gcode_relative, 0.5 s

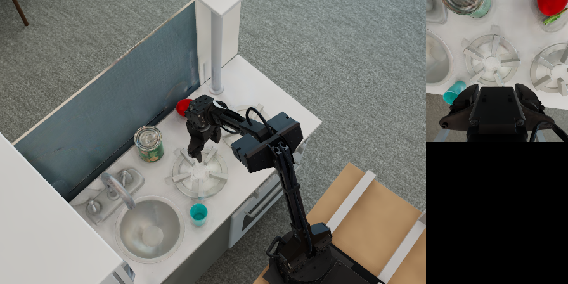R 310 -80 121, -12 5 -99, 3 -100 -5, 56. Camera -20 289 1227, 27 -32 -91, -77 -64 0

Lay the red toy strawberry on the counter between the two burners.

G91 G1 X102.0 Y-59.7 Z-40.0 A-1.7 B-5.2 C18.7 S56.0
